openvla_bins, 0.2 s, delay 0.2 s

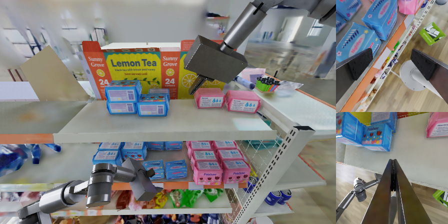R 89 -79 505, -39 52 76, 92 19 34, 0. L -59 334 649, 45 50 74, 55 49 -67, 75. Base. Head 0 33. Camera 733, 0 -84 -55

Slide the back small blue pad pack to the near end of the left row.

128 128 128 128 128 128 0 126 129 132 134 102 103 158 128 128 128 128 128
